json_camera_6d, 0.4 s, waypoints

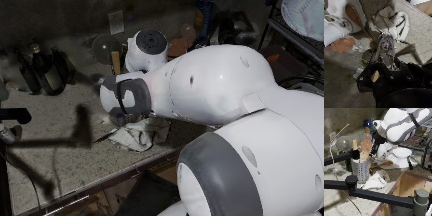R -103 -70 896, -22 23 95, -66 69 -31, 50. Camera 874, 0 -65 -76
{"arm": {"position": [-0.103, -0.070, 0.896], "rotation": [0.722, 0.692, 0.001, -0.657, 0.685, -0.314], "gripper": 0.050}}

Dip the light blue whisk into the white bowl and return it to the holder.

{"arm": {"position": [-0.108, -0.073, 0.904], "rotation": [0.720, 0.694, -0.007, -0.659, 0.681, -0.319], "gripper": 0.050}}
